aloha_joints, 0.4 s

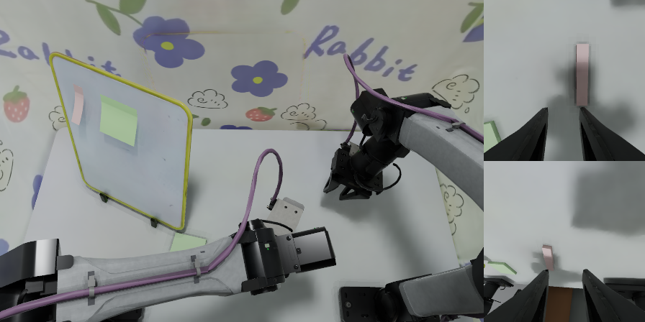R joints 12 97 66 -71 -21 30, 228 -202 96, -27 31 -91, -38 -90 -20, 33. L joints -78 106 78 -50 -14 -51, 122 -57 92, 28 -13 -95, -43 -90 0, 31. Camera 48 -5 710, 38 1 -93, 2 -100 -1
[-1.354, 1.856, 1.360, -0.876, -0.245, -0.890, 0.34, 0.205, 1.694, 1.151, -1.241, -0.364, 0.525, 0.37]

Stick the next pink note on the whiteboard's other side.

[-1.384, 1.948, 1.406, -0.880, -0.218, -0.936, 0.35, 0.205, 1.694, 1.151, -1.241, -0.364, 0.525, 0.38]
